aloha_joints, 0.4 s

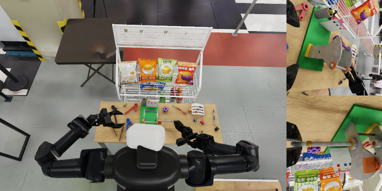R joints 135 -96 -78 -122 10 14 -26, 386 -243 77, 78 46 -43, 49 -2 87, 11. L joints -4 72 -31 -112 43 4 -40, 384 152 147, 24 -85 -47, -96 -28 0, 80. Camera -112 20 1347, 50 -1 -86, 0 -100 1
[-0.072, 1.265, -0.532, -1.958, 0.759, 0.077, -0.694, 0.85, 2.362, -1.676, -1.362, -2.128, 0.181, 0.245, -0.461, 0.12]

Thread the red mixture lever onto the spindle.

[-0.072, 1.265, -0.532, -1.958, 0.759, 0.077, -0.694, 0.86, 2.364, -1.699, -1.361, -2.152, 0.179, 0.287, -0.456, 0.00]
